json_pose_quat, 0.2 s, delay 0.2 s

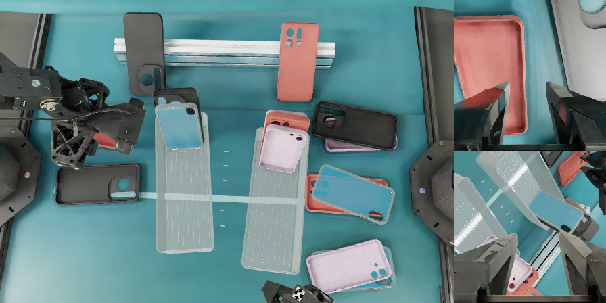R -191 -87 294, 36 60 -72, 36 62 70, 34. L 69 240 75, -2 2 -100, -98 18 2, 30. Camera -158 -31 790, 28 3 -96, 4 -100 -2
{"right": {"position": [-0.191, -0.087, 0.294], "rotation": [0.104, 0.243, 0.894, 0.362], "gripper": 0.034}, "left": {"position": [0.069, 0.240, 0.075], "rotation": [0.000, 0.639, -0.769, -0.015], "gripper": 0.030}}

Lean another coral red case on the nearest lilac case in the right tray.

{"right": {"position": [-0.192, -0.087, 0.295], "rotation": [0.104, 0.243, 0.894, 0.363]}, "left": {"position": [0.070, 0.242, 0.066], "gripper": 0.029}}
